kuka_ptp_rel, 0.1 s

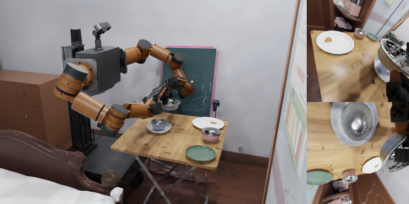R joints 154 -80 9 57 -140 -36 -8, 384 76 173, 40 34 -85, -52 -68 -52, 3, tips -100 -84 138, -82 -92 134, -52 -97 124, -37 -91 43, -19 -109 35. L joints -148 -60 14 44 148 -99 -4, 405 174 197, 21 -60 -77, 15 -76 63, 41, tips -95 77 146, -99 119 151, -73 134 147, -37 90 44, -18 109 35. Camera 938 -1678 862, -32 88 -34, 94 34 0

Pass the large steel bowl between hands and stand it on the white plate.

R: GRIP(2.1)
L: PTP_REL {A1 0.54, A2 -1.08, A3 -0.18, A4 -1.62, A5 0.00, A6 -0.40, A7 -0.10}
L: GRIP(40.0)
